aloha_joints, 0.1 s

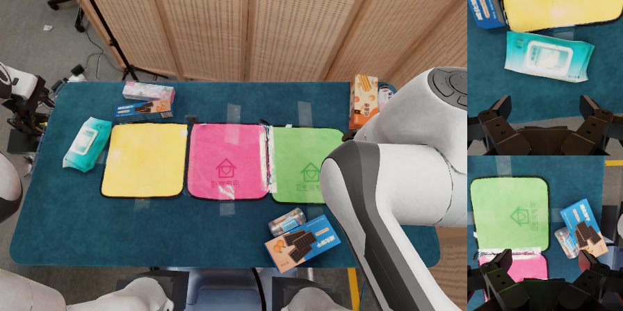R joints 0 -41 0 -154 -1 113 45, 332 -255 315, 1 -1 -100, -100 0 -1, 85. L joints 14 19 21 -111 -8 130 87, 514 587 185, 0 0 -100, -100 6 0, 85. Camera 152 -20 864, 36 3 -93, 5 -100 -1
[0.240, 0.340, 0.363, -1.945, -0.146, 2.262, 1.516, 1.00, -0.005, -0.712, 0.005, -2.681, -0.015, 1.980, 0.787, 1.00]

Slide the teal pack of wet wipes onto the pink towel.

[0.255, 0.359, 0.354, -1.933, -0.161, 2.264, 1.555, 1.00, -0.005, -0.712, 0.005, -2.681, -0.015, 1.980, 0.787, 1.00]
